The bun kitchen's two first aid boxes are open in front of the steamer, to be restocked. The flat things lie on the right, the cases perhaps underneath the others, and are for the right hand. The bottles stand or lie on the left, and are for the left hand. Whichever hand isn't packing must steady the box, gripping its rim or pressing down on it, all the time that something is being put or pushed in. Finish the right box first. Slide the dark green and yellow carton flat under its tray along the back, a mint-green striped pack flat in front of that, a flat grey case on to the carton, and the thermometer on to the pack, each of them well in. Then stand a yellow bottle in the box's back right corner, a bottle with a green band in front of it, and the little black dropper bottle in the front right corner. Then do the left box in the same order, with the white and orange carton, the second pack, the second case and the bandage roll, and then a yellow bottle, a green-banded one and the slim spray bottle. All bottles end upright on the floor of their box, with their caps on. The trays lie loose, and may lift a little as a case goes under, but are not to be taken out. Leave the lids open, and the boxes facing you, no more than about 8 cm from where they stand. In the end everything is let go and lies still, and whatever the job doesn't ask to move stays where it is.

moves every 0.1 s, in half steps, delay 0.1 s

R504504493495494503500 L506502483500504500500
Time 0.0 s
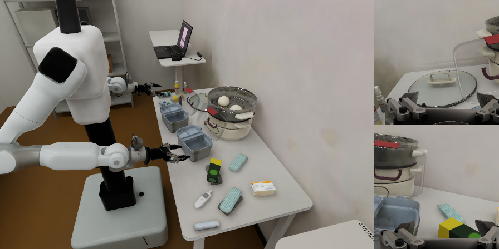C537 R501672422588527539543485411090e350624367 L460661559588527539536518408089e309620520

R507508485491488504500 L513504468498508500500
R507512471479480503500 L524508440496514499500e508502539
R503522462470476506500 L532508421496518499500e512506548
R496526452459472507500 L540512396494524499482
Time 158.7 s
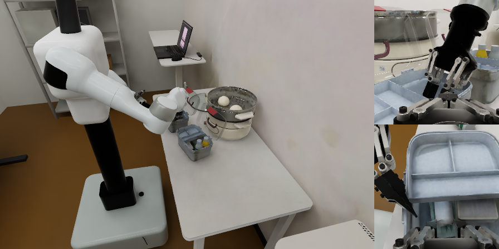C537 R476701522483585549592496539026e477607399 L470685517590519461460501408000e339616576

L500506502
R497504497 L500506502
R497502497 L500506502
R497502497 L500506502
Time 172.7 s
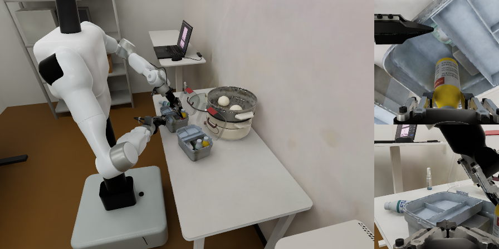C537 R467687522532519593595501468000e441632368 L495688519553584489522499598040e395605591

R498506498 L501524496
R498506498 L498522500e514494501
R498506498 L498514500500500500514e514488503
R498506498 L498508500500500502507
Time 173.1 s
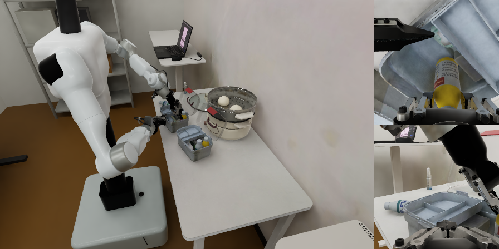C537 R467687522532519593595501468000e441632368 L495691518553584489522499598041e397605590

R498506498 L498506502
R498506498 L496506501
R498506498 L496506499
R498506498 L496506499
R498506498 L496504501
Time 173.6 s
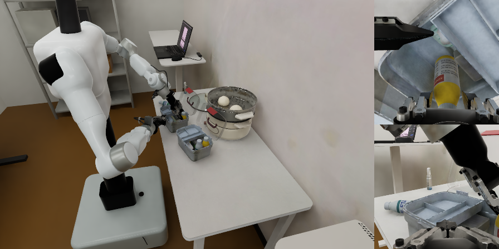C537 R467687522532519593595501468000e441632368 L496692519553584489522499598047e398604590

R498506498 L496502499
R498506498
R498506498
R498506498
R498506498
R498506498
R498506498
R498506498
R498506498 L496486501
R498506498 L493470503
R498506498 L493446503
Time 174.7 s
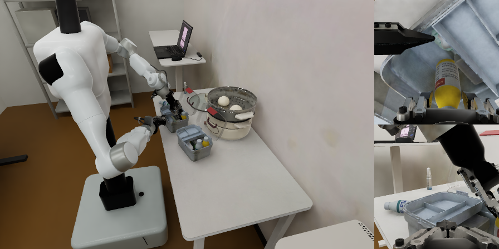C537 R467687522532519593595501468000e441632368 L494691519551585489522499598047e397604591

R498506498 L491434502
R498506498 L489426502
R498506498 L487422505e487452522
R498506498 L478444524496502491500e458440530
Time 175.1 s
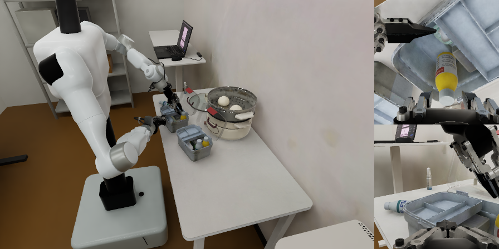C537 R467687522532519593595501468000e441632368 L491679520551585489522500598047e393598594

R498506498 L469470544494504488500
R498506498 L455500564492506490500
R498506498 L456506568490506488500
R498506498 L447518582490504490505
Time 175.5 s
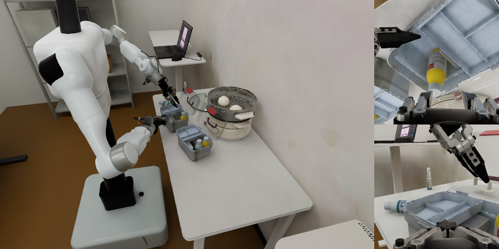C537 R467687522532519593595501468000e441632368 L485673529558580482526503597047e379585599

R498506498 L448518585489504487505
R498504498 L444522594489504487509
R497500497 L441524597489506487506
R497500497 L440530603491506486509
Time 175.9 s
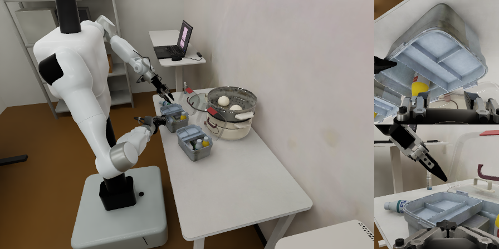C537 R467687522532519593595501468000e441632368 L474675545565571471531510594054e362572600

L437534605491504486506
L435540606491504486507
L437542609493506486500
L439544605493506486500
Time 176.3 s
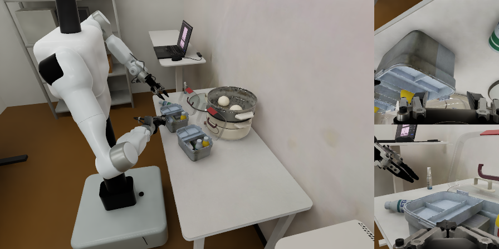C537 R466687521532519593595501468000e441631368 L464679561571560463537514592062e356566599

L445544600493504486500
L453540580496504491500
L463532563499502494500
L475522546497502493500
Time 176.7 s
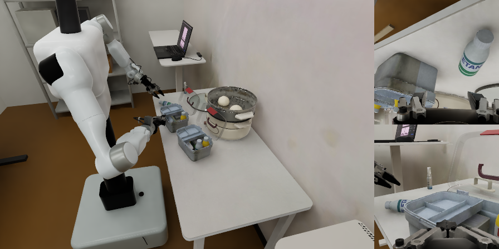C537 R466687521532519593595501468000e441631368 L452686580575549456543516589064e359570600

L478520536
L483516531498502498500
L486512524499502496500
L491508521499500494500
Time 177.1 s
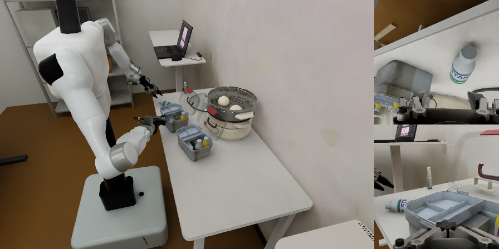C537 R466687521532519593595501468000e441631368 L448689585575547453544517588064e361574600

L490508518
L489508520499500494500
L489508520
L486510526499502496500
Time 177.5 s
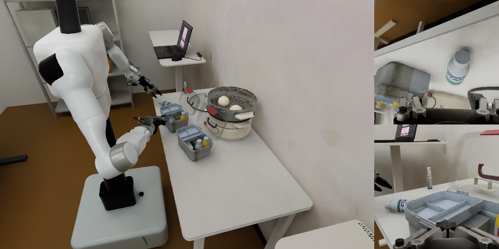C537 R466687521532519593595501468000e441631368 L447691589576543452546517587064e357581598

L486510526
L489512530499500496500
L489508528499500494500
L494506519
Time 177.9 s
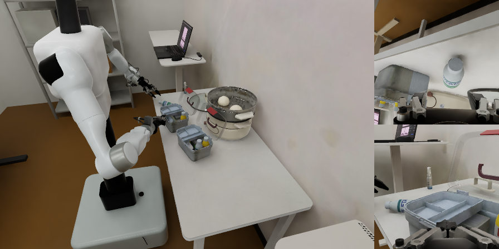C537 R466687521532519593595501468000e441631368 L444693593577540450548517586064e355587596

L496504509
hold
hold
hold
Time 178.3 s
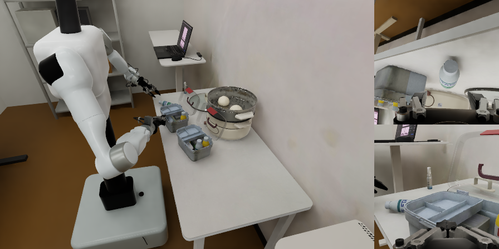C537 R466687521532519593595501468000e441631368 L443693595577540450547516587064e354590595

L509510496
L521520490
L537532482502500502500
L544542477
L545536475e499562475
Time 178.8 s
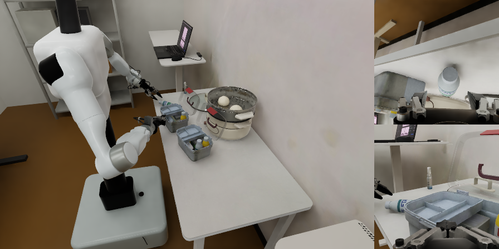C537 R466687521532519593595501468000e441631368 L448699592576541450548516586064e354595594

L538534478e498562473
L530520493
L519514496
L512504501500500500462
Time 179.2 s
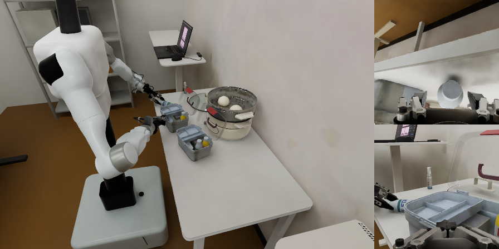C537 R466687521532519593595501468000e441631368 L454705587576541450548516586064e354604590

L506502501500500500462
L502502500500500500473e492512492
L500502500500500500488e492512492
L500500500500500500488
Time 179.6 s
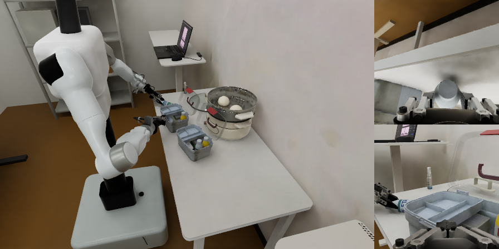C537 R466687521532519593595501468000e441631368 L455705587576541450548516586040e355606589

L498502500500500500488
hold
hold
R500502500 L500492502495496505490
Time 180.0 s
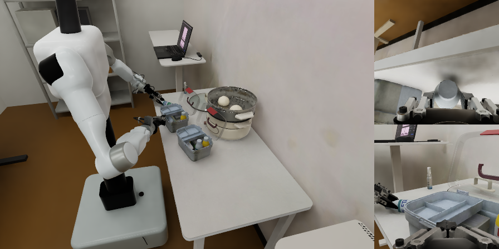C537 R466687521532519593595501468000e441631368 L455705587577541450548516586040e354606589

R502504500 L500486502490492508490
R502504500 L500470502482486514490
R502506500 L502456500478480517490
R502506502 L502442498476478523490
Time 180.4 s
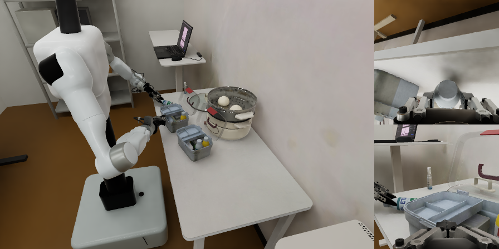C537 R466687521532519593595501468000e441631368 L455702589577543453538528588040e352600591

R502506500 L502436492473478529490e495398532
R502506500 L502434484476480525490e511388531
R502506500 L503436478479480522490
R502506500 L498446471481480522490
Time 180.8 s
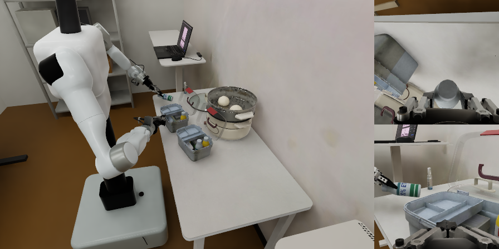C537 R466687521531519593595501468000e441631368 L455690590577550460514548586040e354579597

R502506500 L499448469481480520490
R502506500 L494450464482478518490
R502506500 L492452461482474518490
R502506500 L494450456478470516490
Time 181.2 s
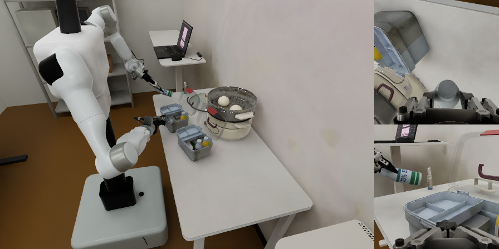C537 R466687521531519593595501468000e441631368 L455680588576555466494558581040e368556601

R502506500 L500444453475464511490
R502506500 L501444449472460508490
R502506500 L503442443470458506490
R502506500 L505446442467458501490
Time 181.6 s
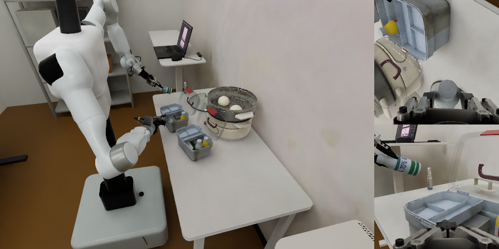C537 R466687521531519593595501468000e441631368 L454670581578558477467569564040e375540598

R502506500 L507448440466458498490
R502506500 L507454440465458500490
R502506500 L512456439464460498490
R502506500 L516460436462460497490
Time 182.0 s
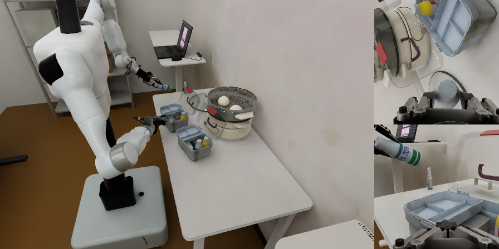C537 R466687521531519593595501468000e441631368 L455660570583556492448581528040e372535596

R502506500 L518466436461462499490
R502506500 L522470431459464499490
R502506500 L526474432457466501490
R502506500 L532480429456468502490
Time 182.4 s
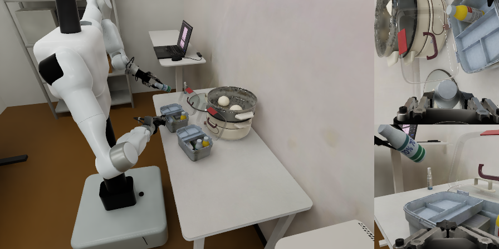C537 R466687521531519593595501468000e441631368 L457656561583556500444583493040e367538596

R502506500 L538482431456470504490
R502506500 L543490428455474510490
R502506500 L546496431458478515490
R502506500 L545496447469484511490
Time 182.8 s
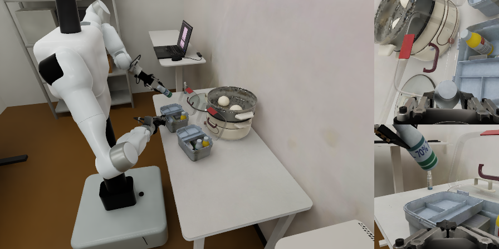C537 R466687521531519593595501468000e441631368 L463656546577564500444566450039e360554599

R502506500 L538494459475488509490
R502506500 L528498476484492509490
R502506500 L525498481490494506490
R502506500 L519498488493494505490
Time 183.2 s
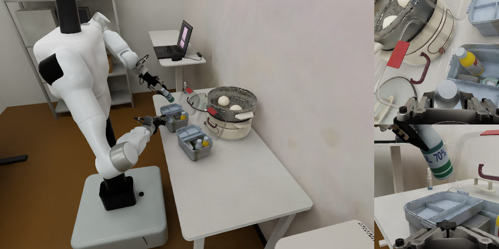C537 R466687521531519593595501468000e441631368 L468657538571571495443552436039e358570600

R502506500 L517496487493496503490
R502506500 L516496493495496503490
R502506500 L512500490495496505490
R502506500 L510500494497498503490
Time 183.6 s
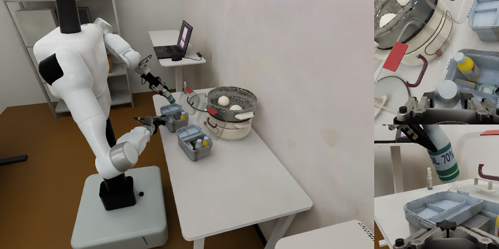C537 R466687521531519593595501468000e441631368 L471658536569572493443547432039e359577599

R502506500 L510498494498498502490
R502506500 L510498494497496503490
R502506500 L510498494
R502506500 L511496496500498502490
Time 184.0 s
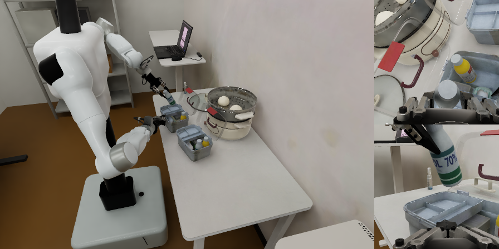C537 R466687521531519593595501468000e441631368 L472659534566574491443543430039e363577600

R502506500 L510498494499498504490
R502506500 L510498494499496504490
R502506500 L510498494497496503490
R502506500 L510500492497498505490
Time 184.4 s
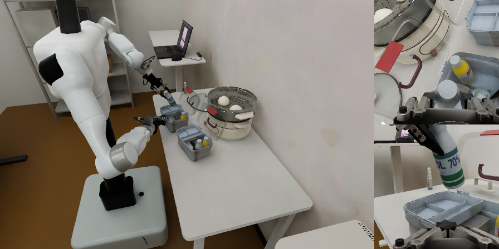C537 R466687521531519593595501468000e441631368 L472660533564576491443539428039e367575601

R502506500 L512498492499496504490
R502506500 L514498493499496504490
R502506500 L512498490497498505490
R502506500 L514500491495496505490
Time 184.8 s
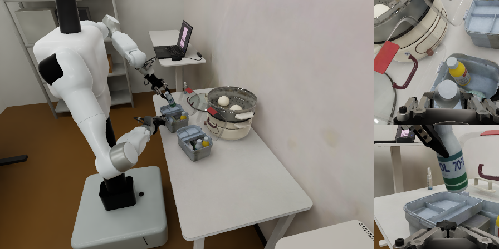C537 R466687521531519593595501468000e441631368 L473660531562578490444535425039e373573601

R502506500 L515502487495496505490
R502506500 L516504483494494509490
R502506500 L518504482492492510490
R502506500 L523506479491490512490
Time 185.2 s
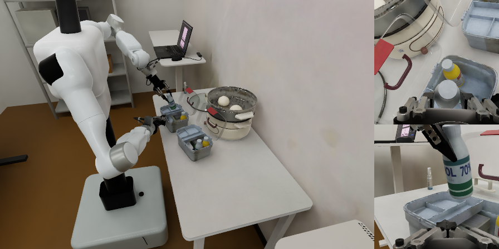C537 R466687521531519593595501468000e441631368 L475662527556582489445527421039e382572601

R502506500 L526506475491488514490
R502506500 L531506470489486514490
R502506500 L530508468488482516490
R502506500 L530506468488482516490e576482482
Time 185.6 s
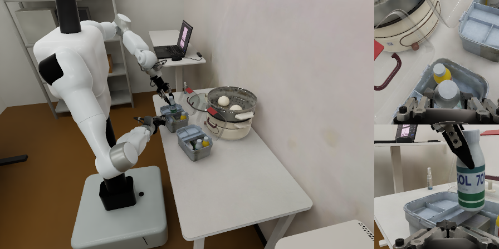C537 R466687521531519593595501468000e441631368 L479665522547587487451513414039e395571600

R502506500 L528504467489484514490e572472479
R502506500 L524502483494486509490
R502506500 L519500488496490507490
R502506500 L510498492497496503490
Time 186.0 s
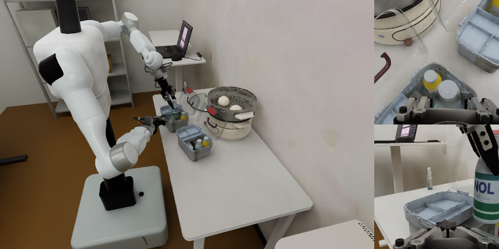C537 R466687521531519593595501468000e441631368 L482667516540591485459503409039e407569597

R502506500 L509494496e511484496
R502506500 L504496499e509484498
R502506500 L504496499
R502506500 L504496499
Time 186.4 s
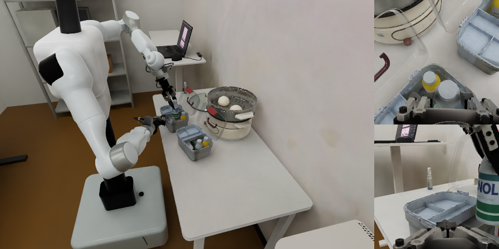C537 R466687521531519593595501468000e441631368 L483667516538591485461501408039e409567596

R502506500 L504494499
R502506500 L502496498
R502506500
R502506500
R502506500
R502506500
R502506500
R502506500
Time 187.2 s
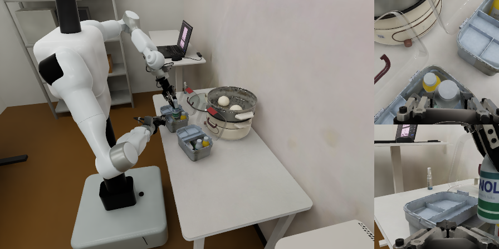C537 R466687521531519593595501468000e441631368 L484666515539591485461501408039e410567596

R502506500 L500512500
R502506500 L500524498
R502506500 L500542500498498500490
R502506500 L500552500e527494490
R502506500 L500560502e534492485
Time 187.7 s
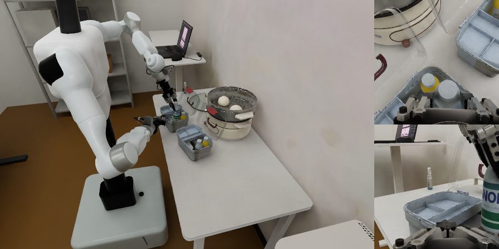C537 R466687521531519593595501468000e441631368 L485671514540590483461500408039e411568595

R502506500 L503558503
R502506500 L503552503
R502506500 L500550500
R502506500 L502542500
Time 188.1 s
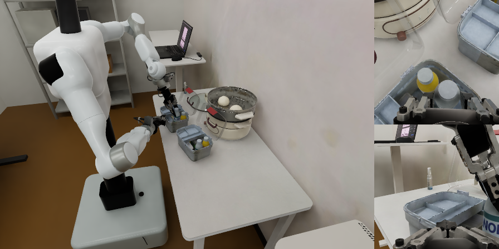C537 R466687521531519593595501468000e441631368 L486682514540590484461500408039e417569592

R502506500 L500538502e521502488
R502506500 L500532502e519498490
R502506500 L499526504
R502506500 L502520502
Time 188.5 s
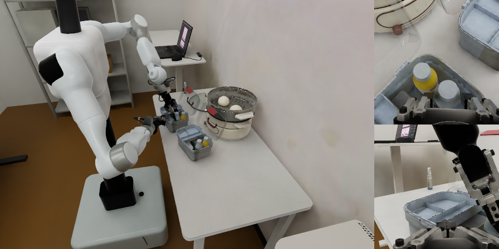C537 R466687521531519593595501468000e441631368 L486688514539590484461500408039e421570590

R502506500 L498520502500502502490
R502506500 L498512502500502502514
R502506500 L499508504502500500508
R502506500 L496506501502500500505
